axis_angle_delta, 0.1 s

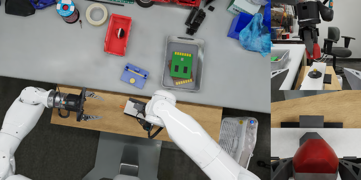R 376 -40 114, -10 6 -99, 21 98 4, 46. L 367 159 138, 0 -100 0, -100 0 0, 67. Camera 419 25 1004, 6 1 -100, 15 -99 0

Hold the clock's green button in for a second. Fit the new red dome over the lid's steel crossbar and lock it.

right position: -1.0 -0.3 -2.9; rotation: -0.49 -0.85 0.22 6.5; gripper: 0.0
left position: 0.1 0.0 0.2; rotation: -0.52 -0.69 0.51 0.1; gripper: 6.8
